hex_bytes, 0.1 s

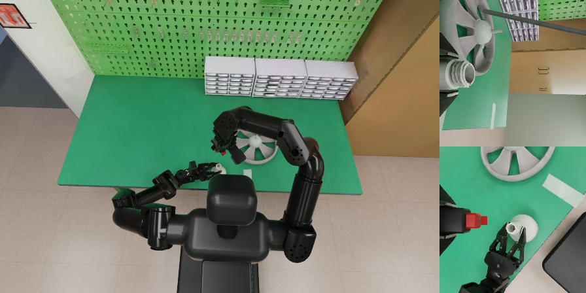R 22 1026 560, -9 97 24, -81 7 -59, 26. L 22 1261 548, 95 10 31, 31 1 -95, 35. Camera 1397, 2 88 48, 100 -2 0

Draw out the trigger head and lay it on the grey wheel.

80476486B817755A57FFF800800800800800800FFF
